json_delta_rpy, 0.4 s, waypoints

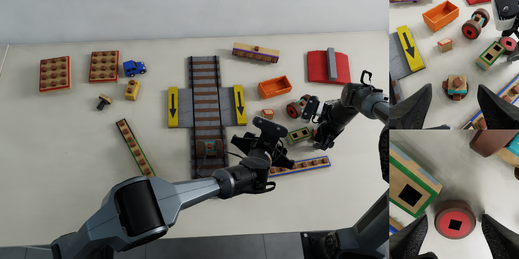R 335 -364 16, 0 1 -100, 86 -52 0, 77. L 283 -167 88, 62 -34 -71, -48 -88 0, 66. Camera -25 34 827, 43 -1 -90, -3 -100 0

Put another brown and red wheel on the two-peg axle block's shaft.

{"right": {"grip": 0.10}, "left": {"grip": 0.67}}
